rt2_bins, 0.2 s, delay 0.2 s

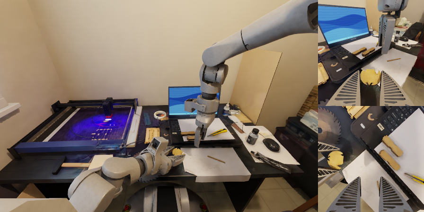R 228 -170 108, 0 0 -100, 76 -65 0, 53. L 180 -56 79, 62 -63 -47, -71 -71 0, 56. Base. Camera -237 25 571, 87 1 -49, 0 -100 -2

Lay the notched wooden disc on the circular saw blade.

0 125 115 121 129 128 134 140 128 150 123 128 128 128 152 128 128 128
